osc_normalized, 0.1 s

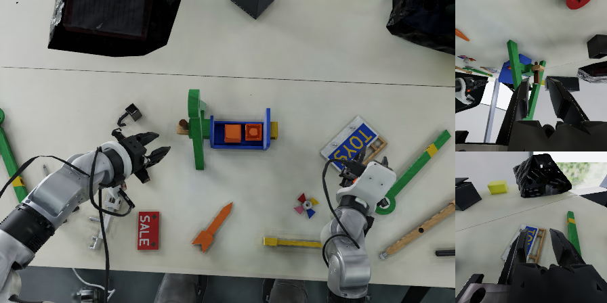R 347 -227 74, 88 -38 -30, -40 -92 -2, 33. L 328 161 89, 53 -51 -68, 65 76 -6, 27. Camera 145 19 834, 24 2 -97, 10 -100 0

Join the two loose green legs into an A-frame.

[-0.035, -0.091, -0.040, 0.050, 0.071, -0.092, 0.17, 0.000, -0.001, 0.003, -0.005, 0.000, 0.006, 0.28]
